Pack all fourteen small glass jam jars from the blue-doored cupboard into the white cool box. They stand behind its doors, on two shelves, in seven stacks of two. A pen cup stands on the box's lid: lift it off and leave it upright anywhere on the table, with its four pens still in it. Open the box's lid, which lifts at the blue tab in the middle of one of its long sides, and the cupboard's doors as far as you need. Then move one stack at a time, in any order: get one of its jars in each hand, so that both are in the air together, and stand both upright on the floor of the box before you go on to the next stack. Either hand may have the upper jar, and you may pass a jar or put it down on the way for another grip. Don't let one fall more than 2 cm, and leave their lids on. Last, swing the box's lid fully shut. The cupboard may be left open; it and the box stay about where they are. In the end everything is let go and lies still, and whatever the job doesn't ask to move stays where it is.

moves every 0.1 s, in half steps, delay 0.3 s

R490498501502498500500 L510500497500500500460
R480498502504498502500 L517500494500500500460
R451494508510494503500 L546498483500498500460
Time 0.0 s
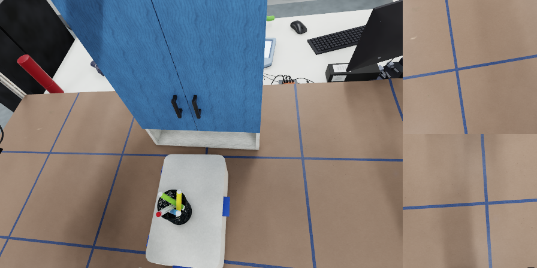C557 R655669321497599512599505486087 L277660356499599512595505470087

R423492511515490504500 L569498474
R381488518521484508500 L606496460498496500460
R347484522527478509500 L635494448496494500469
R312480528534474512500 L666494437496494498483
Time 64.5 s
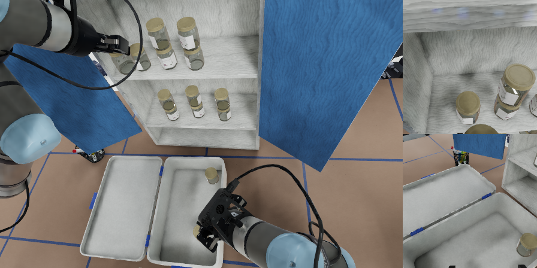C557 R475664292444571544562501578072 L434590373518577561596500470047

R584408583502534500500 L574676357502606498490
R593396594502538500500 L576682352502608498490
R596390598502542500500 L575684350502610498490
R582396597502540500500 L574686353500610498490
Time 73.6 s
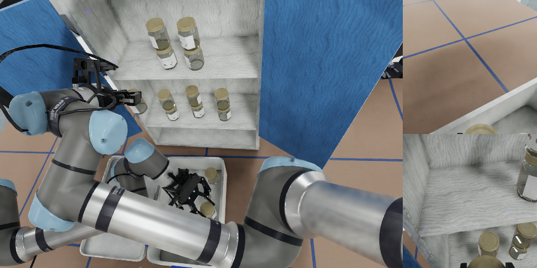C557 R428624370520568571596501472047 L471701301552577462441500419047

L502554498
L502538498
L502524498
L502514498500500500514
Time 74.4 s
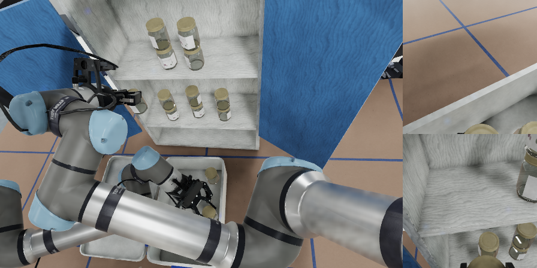C557 R428624370520568571596501472047 L471713301552577462441500419047

L500480500
L500450500
L498424500
L493404505
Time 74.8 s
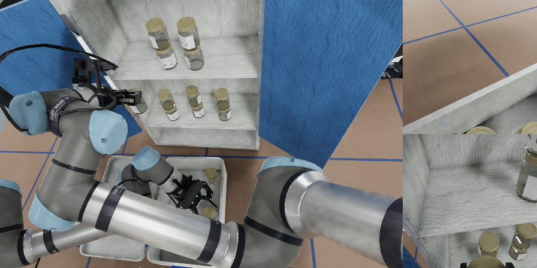C557 R428624370521568571596501472047 L471713301552577462441500419058

L489390507
L478396517
L467402524
L442416541
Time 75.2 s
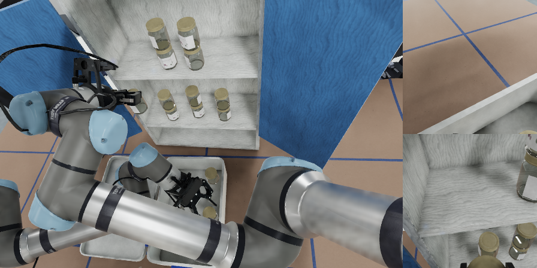C557 R428624370521568571596500472047 L472705301552577462441500419058

L424426553
L398430560500492498514
L380432562500484498514
L357428555500466496514
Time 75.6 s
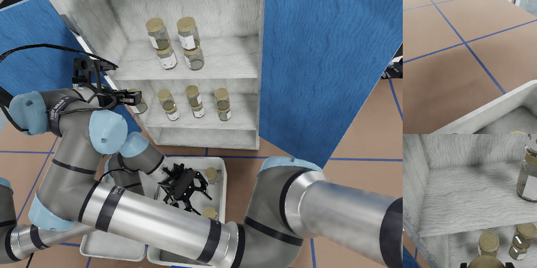C557 R428624370521568571596500472047 L469693303552577462441500419058

L340422547499454494514
R499504492500496500490 L321414541497438492500
R498508486500492500490 L307408536497428490500
R500522464500478500490 L308408532497426490500
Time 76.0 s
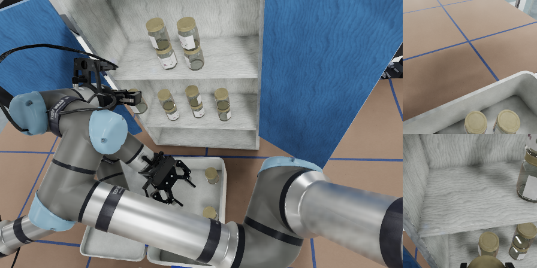C557 R428624370521568571596500472047 L455685310555576465447500415070

R500536444498466500490 L314410530497428490500
R500556413498446500490 L338420525497436490500
R499572389498432500490 L357430521499444492500
R500590359500414500490 L391446517499458494500
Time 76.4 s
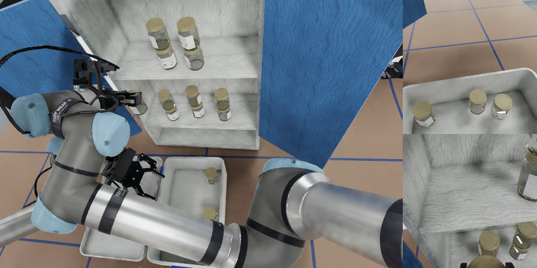C557 R428625369518568571597500475047 L433675315565574481472501404072

R499602335500400500490 L419460511500468496500
R501610317500388500490 L449474508500480496500
R502616305500382500490 L468484506500488498500
R503616298502378500490 L482490504500494498500
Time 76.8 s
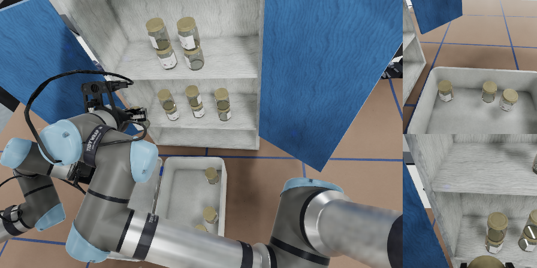C557 R428633357499568573600500501047 L416667317570572497495500400072

R504618294502376502490 L490494503
R504618292502376502490 L494496503
R506618290502376502490 L496498500
R506616292502378502490
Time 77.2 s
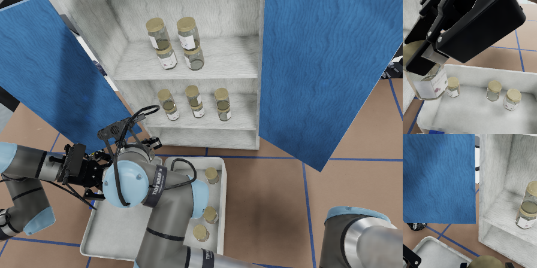C557 R428648336466569564588500547047 L412664318571571501501500400072

R508614294500380502490
R508606312500388502490
R510602328500398500490
R510590356500414500490
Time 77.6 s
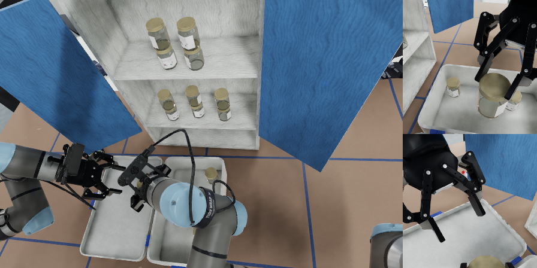C557 R428662311439569539554500584047 L411664318571570501502500400072

R509582382500430500490
R507560419500452502490
R504540447500470502490
R503524470500484500490
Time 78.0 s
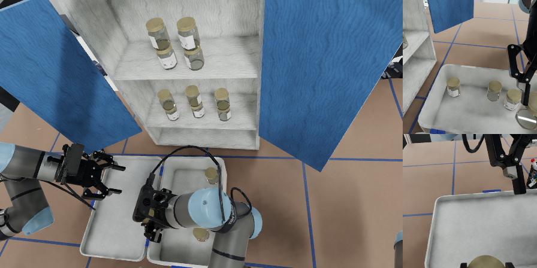C557 R428674290428569509513500599047 L411664318571570502502500400072

R502514484500492500490
R501508490
R501504494
R502502496
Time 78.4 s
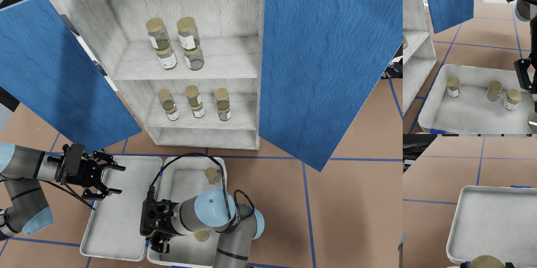C557 R429680283427568498498500600047 L411664318571570502502500400072

R500502498
hold
hold
hold
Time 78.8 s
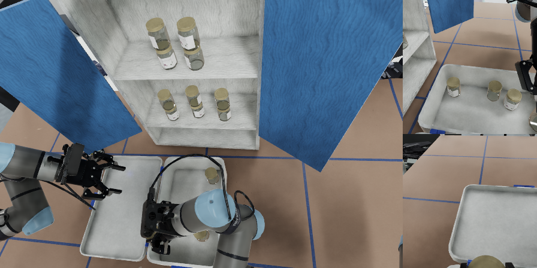C557 R429680282427568497496500600047 L411664318571571502502500400072

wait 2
R502526496500496500490
R503552490500492500490
R501590488500492500490
R501622490500494500490
R501636492
R502642496
R500624498
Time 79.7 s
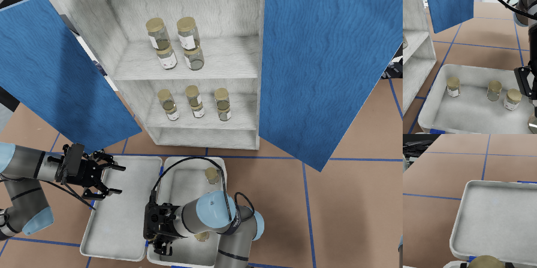C557 R429686281427568496494500600047 L411664318571571501502500400072

R500606498
R500582498
R498564498
R498542498
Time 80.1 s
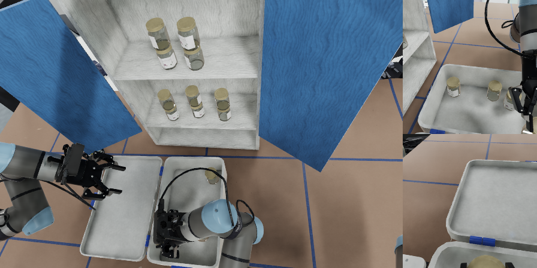C557 R429703281427569495493500600047 L411664318571571501502500400072

R498526500
R498512500500498502514
R498504500500498502511
R498500500500498502511
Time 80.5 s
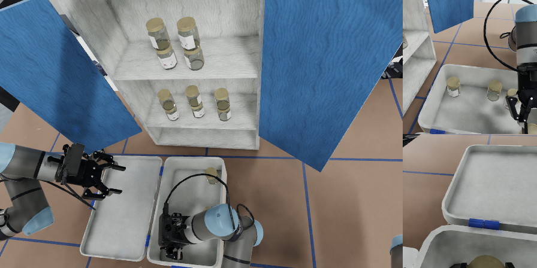C557 R430711281427569495493500600047 L411664318571571501502500400072

R498498500500500500511
R500488502500500500508
R500476502
R500448502
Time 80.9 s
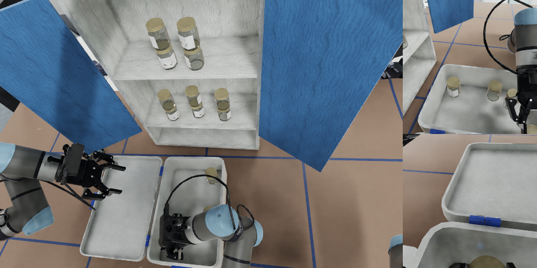C557 R429712280427568494493500600054 L411664318571571501502500400072

R500420502
R504398504
R507380507500504500500
R512378519500510500514
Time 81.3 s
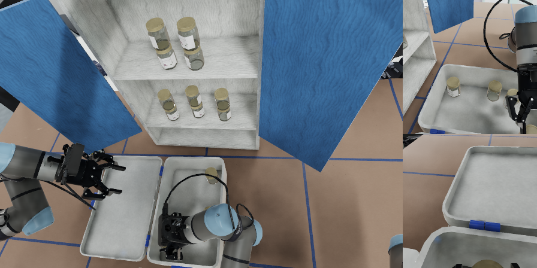C557 R429710280427568494493500600058 L411664318571571501502500400072

R520380530500516500514
R530380553500528500514
R539378572500538500514
R549364595500550500500
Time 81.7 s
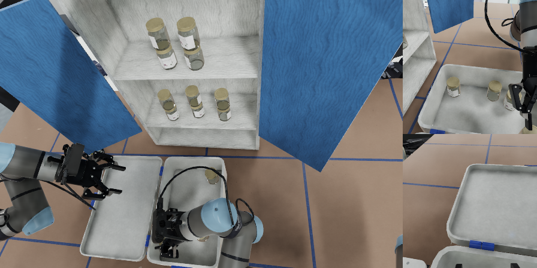C557 R429697281427568495494500600058 L411664318571571501502500400072

R559352612500558500500
R567340627500566500500
R572330635500570500500
R577326640500574500500
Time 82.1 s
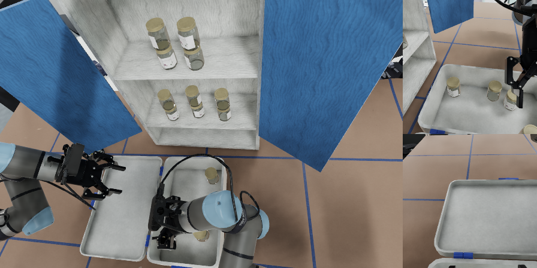C557 R433682289427568506508500600072 L411664318571571501502500400072

R577322642500574500500
R577320642500576500500
R577316642500576500500
R579316642500576500500
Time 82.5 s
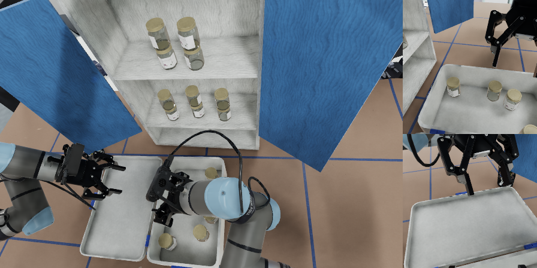C557 R441663305432568526536501593072 L411664318571571501502500400072

R579316642500576500500
R579316640502576500500
R579316640502576500500
R581316640502576500500
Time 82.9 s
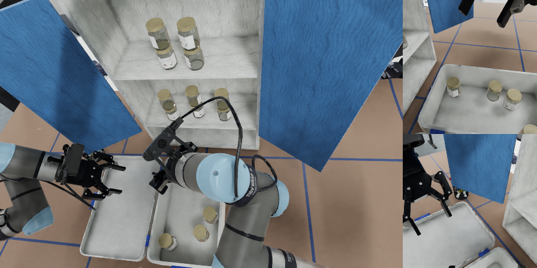C557 R449641322443569545563501578072 L411664318571571501502500400072

R581316640500576500500
R580316638500574500500
R580318638500574500500
R575330630500570500500
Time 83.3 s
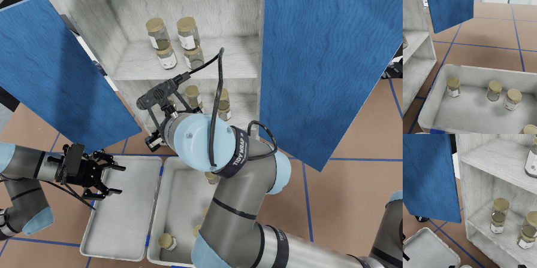C557 R458620340461569561584500554072 L411664318571571501502500400072

R573338622502568500500
R563358606502558500500
R555378590502552500500
R542406568500538500500
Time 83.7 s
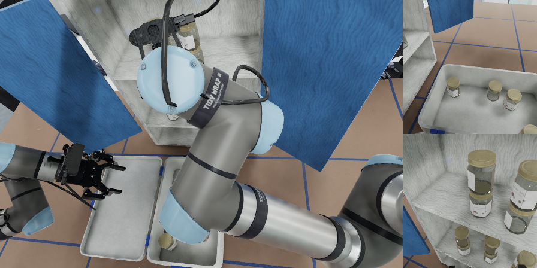C557 R467599356481569570596500527072 L411664318571571501502500400072

R532430551500530500500
R522454532500518500500
R514472518500512500500
R509484509500506500500
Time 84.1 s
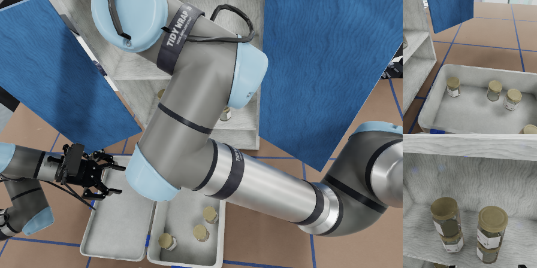C557 R474584368496569573600500505072 L411664318571571501502500400072

R506492503
R504496502
R504498500
hold
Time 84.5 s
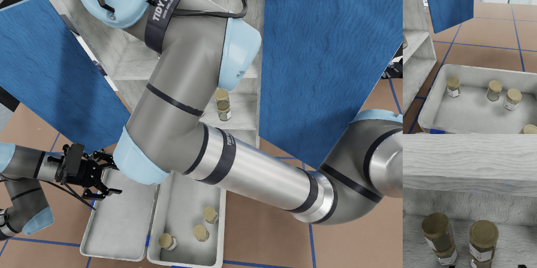C557 R475580371501569573600500499072 L411664318571571501502500400072

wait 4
R499500508
R500504516
R501510540
R503518560
R503526576
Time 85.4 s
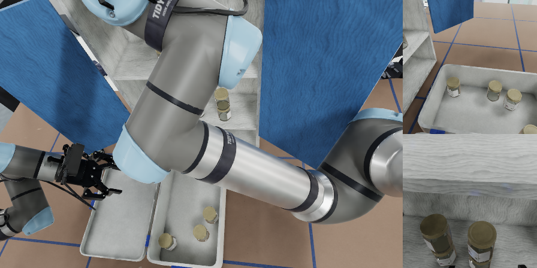C557 R476579371501569573600500498072 L411664318571571501502500400072

R506534586
R505538582
R505542576
R503540560
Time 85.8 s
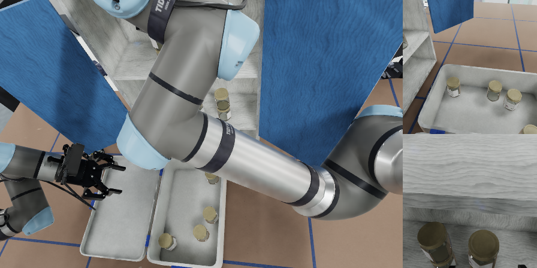C557 R476580377501568573600500499072 L411664318571571501502500400072

R504538548
R504528532
R503522522
R503514512500500500460
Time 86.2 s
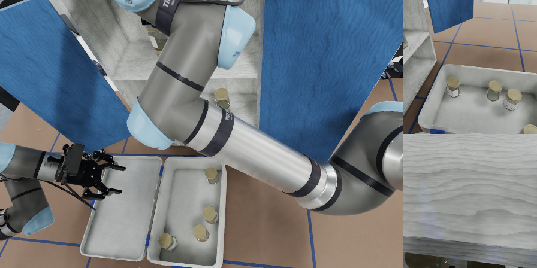C557 R476584386501568573600500499072 L411664318571571501502500400072

R503510508500500500460
R502506504500500500460
R502506504
R502498496500500500460
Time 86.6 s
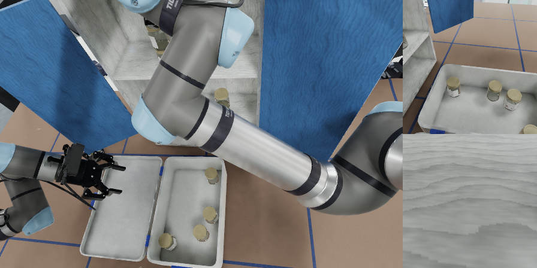C557 R476586388501568573600500499072 L411664318571571501502500400072

R503490490500500498460
R502482466500500498460
R502476443500500500460
R497474418
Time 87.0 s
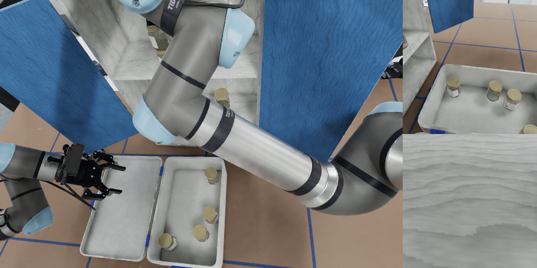C557 R476587389500568573600501499047 L411664318571571501502500400072

R492478396
R487496391500494500490
R485514389500490500490
R478550394500480500490 L505494506500496500500
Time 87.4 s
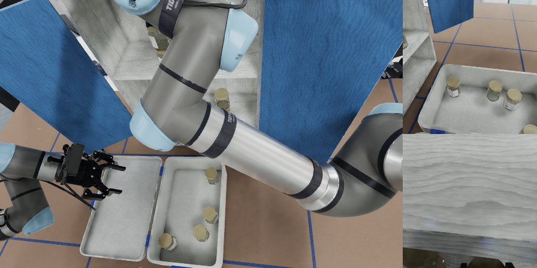C557 R477584383501568573600500498047 L411664318571571501502500400072

R474580396500472500490 L511488509500492500500
R463616391500462500490 L527472521500482500500
R456642382500454500490 L540458532500474500500
R449666373500446500490 L562436547500460500500
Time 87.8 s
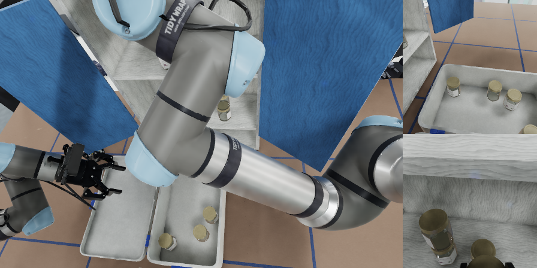C557 R475585370498568573600500502047 L411664318571571502502500400072

R444682364500442500490 L580420561502450500500
R441690358500438500490 L602398579502434498500
R441694354500436500490 L617380591502424498500
R441696352500436500490 L628366600502414498500
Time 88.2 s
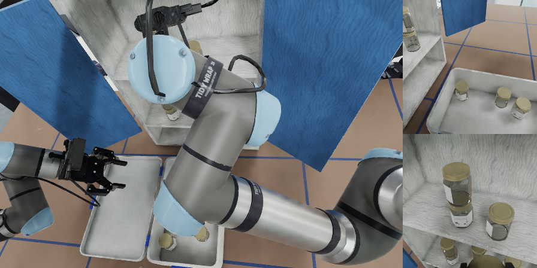C557 R470601357485568572598500520047 L415660322570571509513500401072

R443696352500436500490 L635358605502410498500
R442698350500436500490 L637352607502408498500
R442698350500436500490 L637350609504406498500
R442702350500436498490 L637348607504406498500
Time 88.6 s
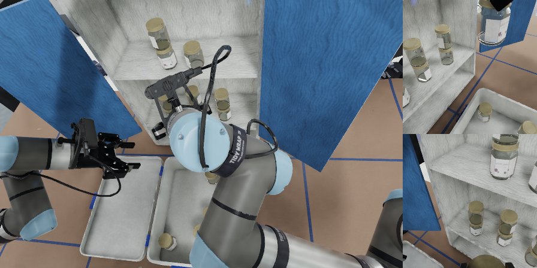C557 R463624341467568566589500545047 L429647333564570530542501409072

R442702350500436498490 L637346607504404498500
R445694355500438500490 L637348607504404498500
R448688361500440500490 L637346605504406498500
R456664376500446500490 L630354598504412498500
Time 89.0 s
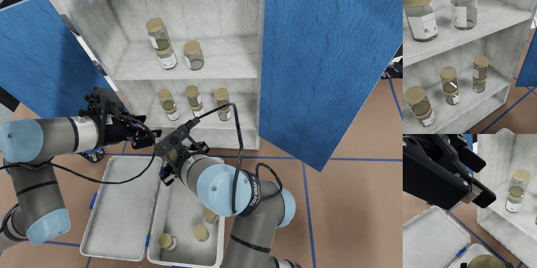C557 R456647323451568555575500567047 L446629347548570553573501432072

R461644392500454500490 L621364591502418498500
R470610417500464500490 L603382577502430498500
R479584436500474500490 L586396567502440498500
R485556457500482500490 L564420549502454500500
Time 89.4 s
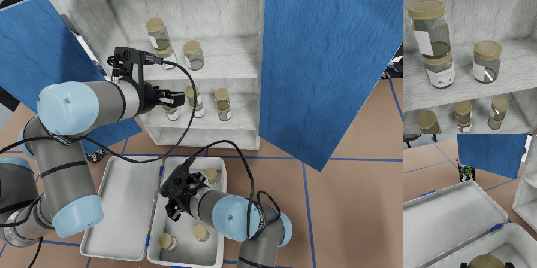C557 R450669308439568541556500583047 L462613360524569568594501466072

R491534473498490500490 L549440537502466500500
R496520484 L531460523502478500500
R497512490 L518476514502488500500
R499508492 L509486507500494500500
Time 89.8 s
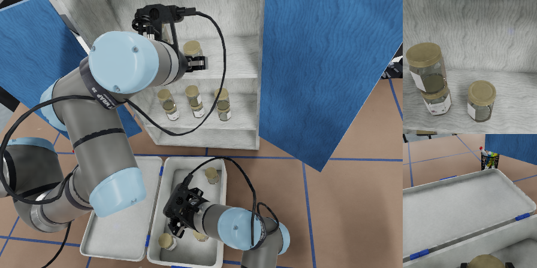C557 R447680300435568534545499589047 L473600368506569572600500491072

R499506494 L504490504
R500504496 L502494502
R500502496 L502496502
L502496502
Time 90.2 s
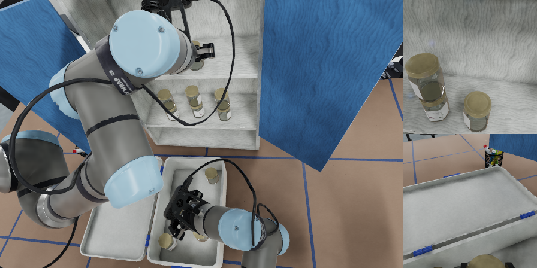C557 R446682298434568532544500590047 L476597370501568573600501498072

hold
hold
hold
hold
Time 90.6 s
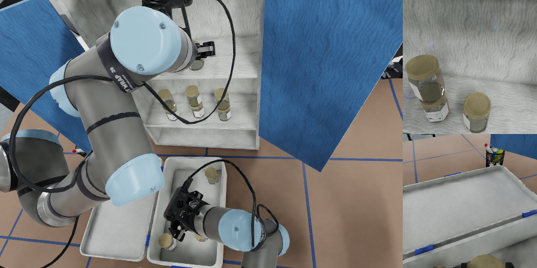C557 R446682298434568532544500590047 L476597371501569573600501498072

hold
L499504508
L500506516
L497514541502500498500
L495522561
L493532579
L494538589
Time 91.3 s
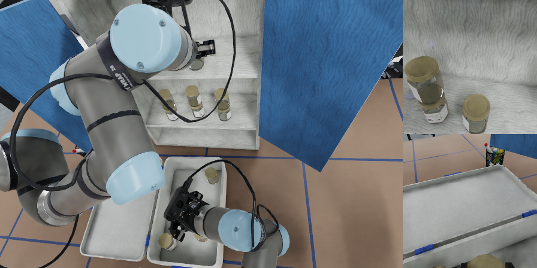C557 R446682298434568532544500590047 L476596371501568573600500498072

L496542587
L495544581
L495542565
L496538551
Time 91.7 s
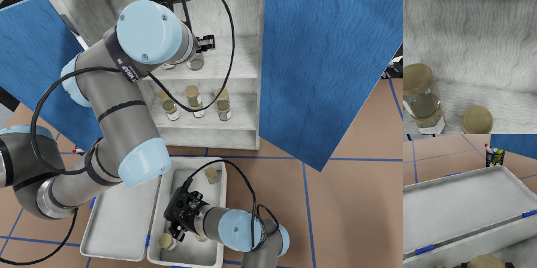C557 R446682298434568532544500590047 L476599380502568573600499498072

L496528535
L497520523
L497514512500498502460
L497508506500498502460
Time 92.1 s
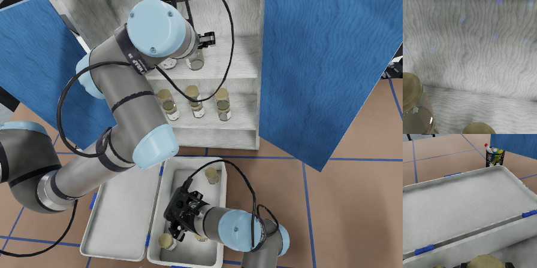C557 R446682298434568532544500590047 L476603388502568573600499498072

L496506504500498502460
L498502502
L499494494500500500460
L501486488500500500460
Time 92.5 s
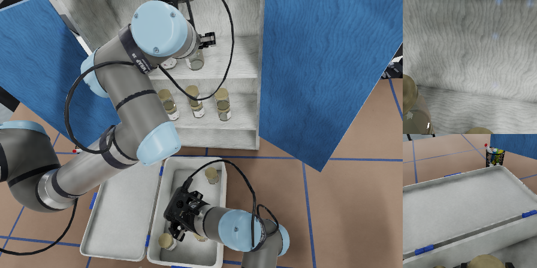C557 R446682298434568532544500590047 L476605390501568573600500499066

L500480466500500500460
L502472445500500498460
L501474419
L500476399
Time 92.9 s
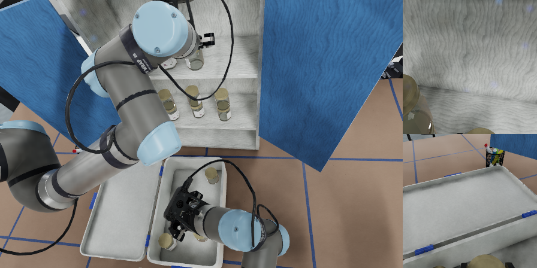C557 R446682298434568532544500590047 L475605390500568574600500499048

L492492394500502500490
L484506393500504500490
L468536401500506500490
L455562409500508500490
